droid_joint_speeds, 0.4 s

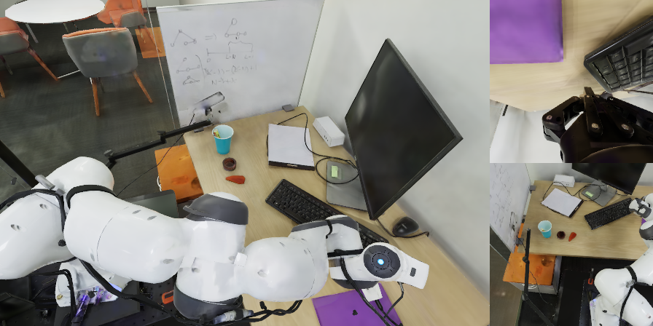R joints -40 79 34 -62 -24 169 -15, 851 -238 38, 64 7 -77, 4 99 12, 3. Camera 265 -341 821, 24 62 -74, 95 -31 4

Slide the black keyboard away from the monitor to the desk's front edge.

[0.01, 0.00, -0.02, 0.01, 0.06, 0.00, -0.04, 0.96]
